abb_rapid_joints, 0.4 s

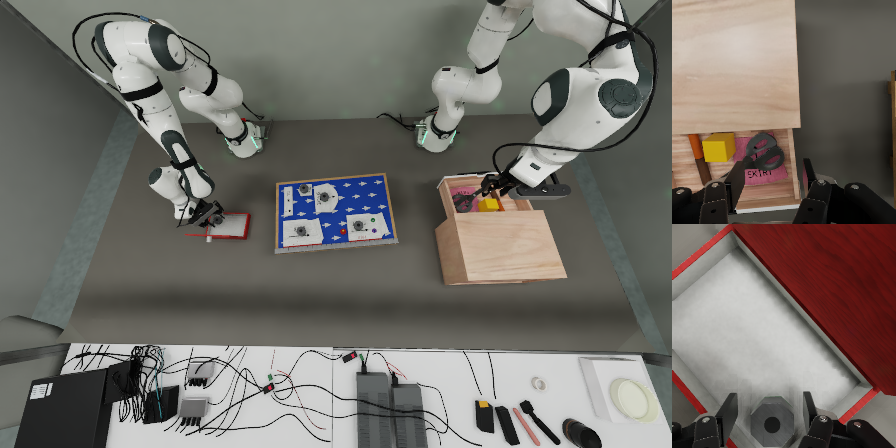R joints 5 13 -13 -148 43 162 -94, 451 -591 35, 13 15 -98, 73 -69 -1, 58. L joints -20 -12 16 -115 3 104 -5, 502 504 396, 0 0 -100, 0 -100 0, 53. Camera 833 38 1054, -33 -4 -94, 0 100 -4
T_ROB_R: MoveAbsJ [5.3,12.8,-12.8,-147.6,43.4,162.4,-93.7], vmax, fine, tool0;
T_ROB_R: g_MoveTo 58.2;
T_ROB_L: MoveAbsJ [-19.5,-11.6,16.0,-114.8,3.1,103.6,-4.6], vmax, fine, tool0;
T_ROB_L: g_MoveTo 52.7;

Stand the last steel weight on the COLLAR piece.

T_ROB_R: MoveAbsJ [3.6,14.1,-11.7,-147.8,48.1,163.4,-100.9], vmax, fine, tool0;
T_ROB_R: g_MoveTo 58.7;
T_ROB_L: g_MoveTo 52.1;
